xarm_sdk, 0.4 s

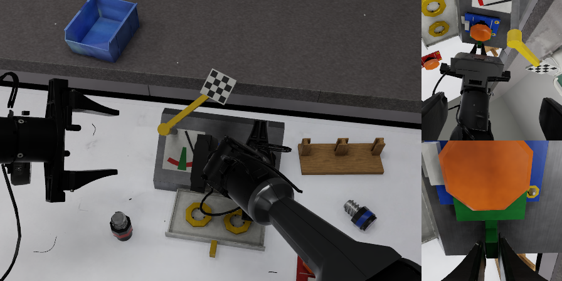R 446 -61 84, 56 -19 -81, 83 1 56, 10. L 356 161 235, 46 -72 -52, 83 13 55, 76. Camera 18 -46 758, 57 10 -81, 18 -98 0
right.set_servo_cartesian([446.1, -60.5, 84.0, 145.1, 9.4, 84.5])
right.set_gripper_position(86)
left.set_servo_cartesian([356.2, 160.9, 235.5, 133.4, 41.3, 64.3])
left.set_gripper_position(646)

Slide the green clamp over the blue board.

right.set_servo_cartesian([448.2, -50.0, 81.3, 144.6, 7.8, 85.6])
right.set_gripper_position(258)
left.set_servo_cartesian([356.3, 160.9, 236.4, 125.2, 25.4, 49.9])
left.set_gripper_position(658)
